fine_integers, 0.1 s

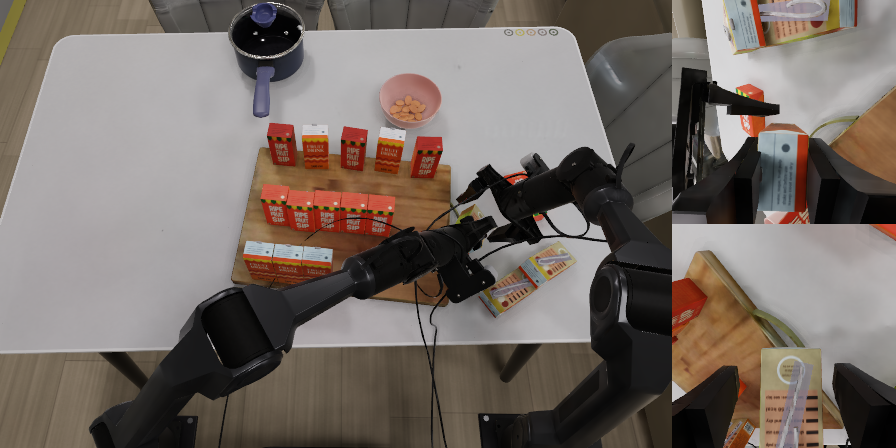R 375 -260 79, 14 44 -89, -68 -61 -41, 72. L 325 -228 96, 42 -59 -69, -18 69 -70, 29. Camera -9 -1 863, 43 0 -90, -1 -100 0
37546,-26004,7887,-24619,10245,537,7178,32508,-22791,9582,-4727,25801,-10104,2893

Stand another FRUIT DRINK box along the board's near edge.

37018,-28611,10621,-24579,10925,-811,7170,32640,-22447,10726,-5192,25756,-10369,2218
